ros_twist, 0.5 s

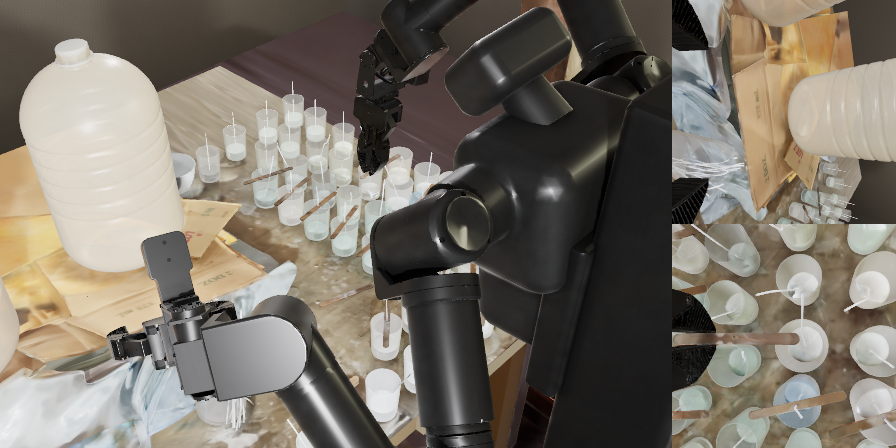R 486 -197 150, 0 11 -99, -100 -1 -1, 10. L 263 447 316, 76 -30 -57, -36 -93 0, 105. Camera -464 849 1114, 56 -55 -62, -71 -71 0

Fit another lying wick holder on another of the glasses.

right_twist: {linear: {x: -0.005, y: -0.001, z: -0.021}, angular: {x: 0.00, y: 0.00, z: 0.00}}
right_gripper: {position: 0.008}
left_twist: {linear: {x: 0.000, y: 0.000, z: 0.000}, angular: {x: 0.00, y: 0.00, z: 0.00}}
left_gripper: {position: 0.105}
